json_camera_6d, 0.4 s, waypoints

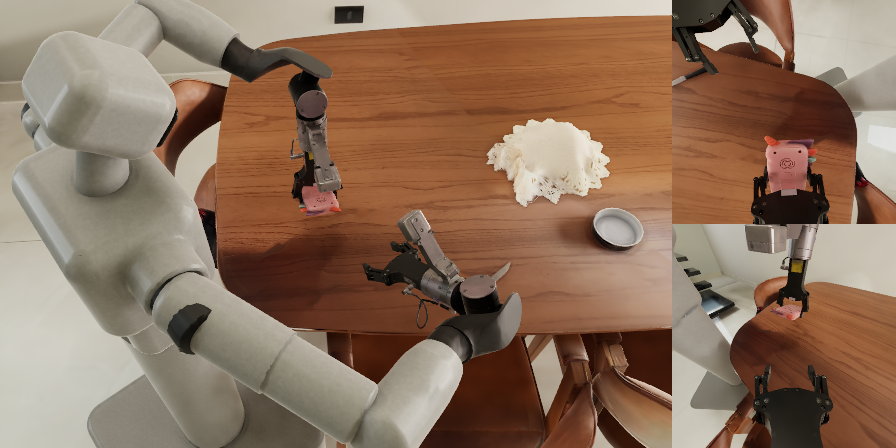R 93 67 1185, -58 -26 77, 75 -53 39, 69. L -40 -62 1307, 5 72 69, -97 21 -15, 67. Camera 1162, 0 -59 -81
{"right": {"position": [0.093, 0.067, 1.185], "rotation": [-0.311, -0.806, -0.504, 0.753, -0.532, 0.386], "gripper": 0.069}, "left": {"position": [-0.040, -0.062, 1.307], "rotation": [0.255, 0.660, -0.707, -0.966, 0.208, -0.154], "gripper": 0.067}}

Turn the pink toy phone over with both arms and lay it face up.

{"right": {"position": [0.093, 0.067, 1.185], "rotation": [-0.310, -0.806, -0.504, 0.754, -0.532, 0.386], "gripper": 0.070}, "left": {"position": [-0.038, -0.073, 1.261], "rotation": [0.389, 0.408, -0.826, -0.902, 0.350, -0.251], "gripper": 0.056}}
